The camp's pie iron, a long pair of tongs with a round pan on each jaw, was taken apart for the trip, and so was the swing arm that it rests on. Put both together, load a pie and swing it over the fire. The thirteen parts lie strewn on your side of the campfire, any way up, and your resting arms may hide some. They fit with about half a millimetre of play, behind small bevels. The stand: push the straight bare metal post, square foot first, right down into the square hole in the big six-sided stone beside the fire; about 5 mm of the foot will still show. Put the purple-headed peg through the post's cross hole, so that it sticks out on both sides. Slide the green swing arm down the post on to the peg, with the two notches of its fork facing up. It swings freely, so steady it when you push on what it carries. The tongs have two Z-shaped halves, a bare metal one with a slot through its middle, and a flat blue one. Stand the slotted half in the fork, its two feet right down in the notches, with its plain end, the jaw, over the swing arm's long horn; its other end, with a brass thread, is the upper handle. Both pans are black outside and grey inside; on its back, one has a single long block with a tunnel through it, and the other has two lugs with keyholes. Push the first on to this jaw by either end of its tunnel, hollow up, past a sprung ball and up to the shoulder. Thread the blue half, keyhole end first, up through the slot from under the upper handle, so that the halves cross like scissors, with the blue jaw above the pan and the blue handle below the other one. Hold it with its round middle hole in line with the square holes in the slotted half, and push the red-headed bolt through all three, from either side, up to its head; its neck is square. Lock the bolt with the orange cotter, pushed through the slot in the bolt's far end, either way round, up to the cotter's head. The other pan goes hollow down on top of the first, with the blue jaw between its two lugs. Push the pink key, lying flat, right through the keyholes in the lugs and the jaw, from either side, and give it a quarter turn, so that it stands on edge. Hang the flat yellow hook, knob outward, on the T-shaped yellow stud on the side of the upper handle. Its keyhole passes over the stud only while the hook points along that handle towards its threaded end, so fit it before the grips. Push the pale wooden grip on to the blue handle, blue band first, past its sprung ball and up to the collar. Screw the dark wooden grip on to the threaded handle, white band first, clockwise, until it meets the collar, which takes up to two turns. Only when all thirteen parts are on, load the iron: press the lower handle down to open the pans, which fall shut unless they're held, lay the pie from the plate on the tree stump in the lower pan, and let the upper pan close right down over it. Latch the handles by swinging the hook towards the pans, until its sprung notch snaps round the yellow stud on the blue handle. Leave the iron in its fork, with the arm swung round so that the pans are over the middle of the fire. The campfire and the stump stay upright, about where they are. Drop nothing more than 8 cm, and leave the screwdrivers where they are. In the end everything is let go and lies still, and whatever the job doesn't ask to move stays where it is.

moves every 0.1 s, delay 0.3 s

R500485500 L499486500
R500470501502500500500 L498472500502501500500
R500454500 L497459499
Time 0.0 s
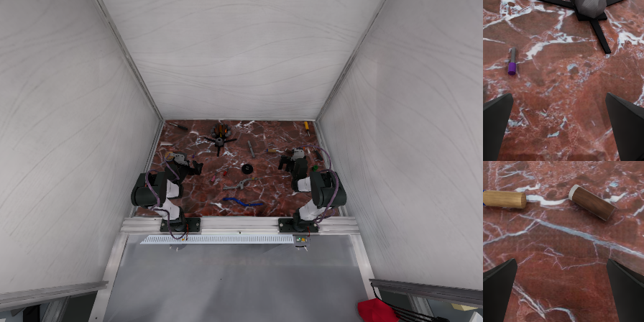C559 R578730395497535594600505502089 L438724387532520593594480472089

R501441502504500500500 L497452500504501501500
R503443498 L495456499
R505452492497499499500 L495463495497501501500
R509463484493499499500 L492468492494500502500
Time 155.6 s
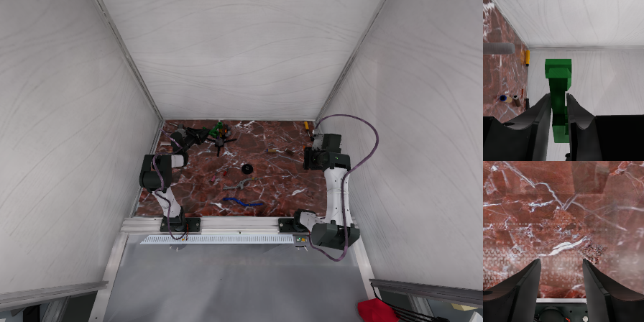C559 R588686362500582557600500501041 L459690420555501584500400502012

L500495502
L501495502
L500495502
L500496501
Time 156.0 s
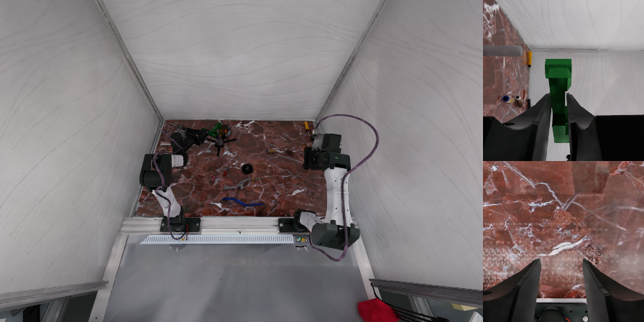C559 R588686362500582557600500501041 L458692420554502584500400503012

hold
hold
hold
L497495506503500500490
L495491511505500500490
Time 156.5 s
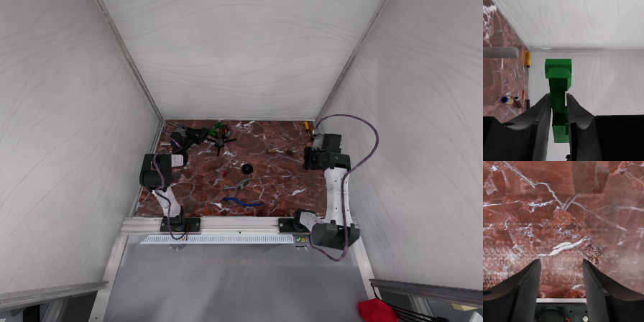C559 R588686362500582557600500501041 L458691421554501584500400502012

L492496512504500500490
L492504509
L493511505
L496513502498501500490
L497511502
L497509501
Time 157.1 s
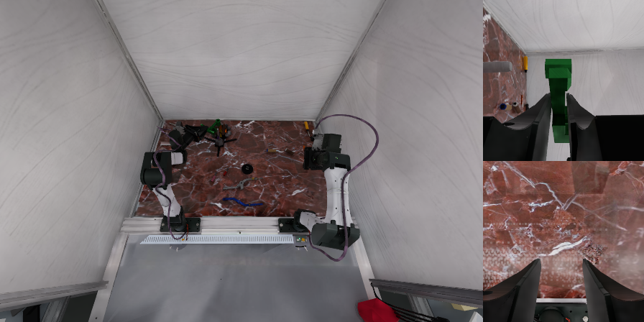C559 R588686362500582557600500501041 L456690424554498584500400498012

L496508502499501500490
L496509501
L497507501
L499504501
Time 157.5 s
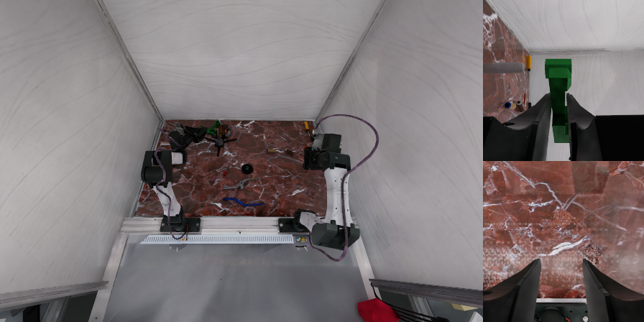C559 R588686362500582557600500501041 L455693425555499584500400499012

L500503500
hold
hold
L500502500
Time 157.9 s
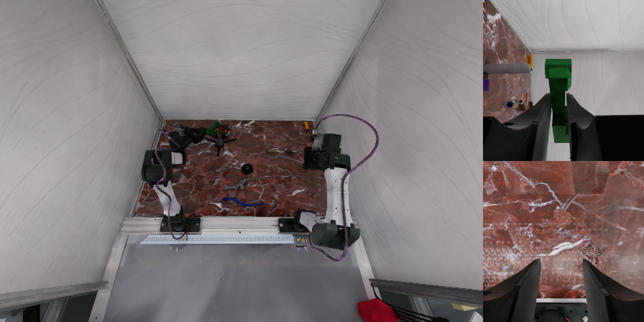C559 R588686362500582557600500501041 L454694425555500583500400500012

L500503501
L500502500
hold
hold
hold
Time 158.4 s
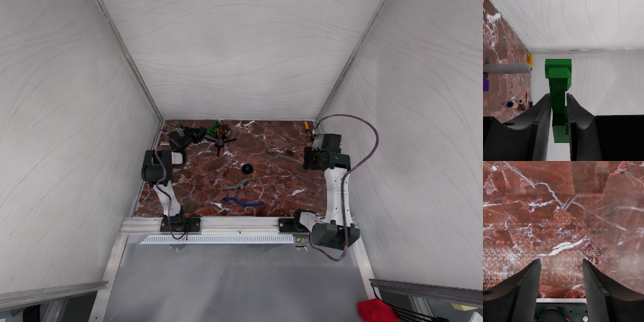C559 R588686362500582557600500501041 L454695425555500583500400500012

L500503500
L500506501499500500490
L500509501
L500508501
L500505500
hold
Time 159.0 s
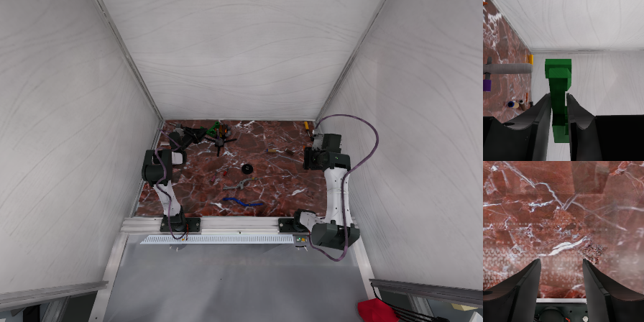C559 R588686362500582557600500501041 L454696425555500583499400500012

hold
hold
hold
hold
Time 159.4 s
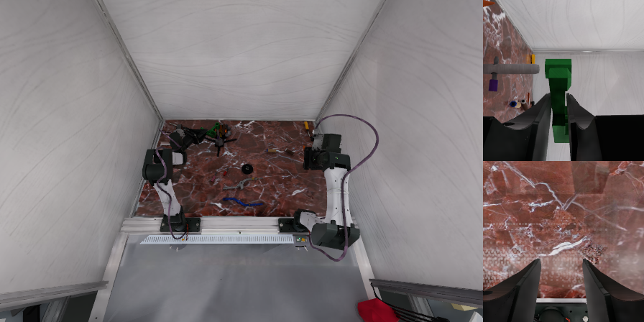C559 R588686362500582557600500501041 L454697425555501583499400501012

hold
hold
L500505499
L500508499
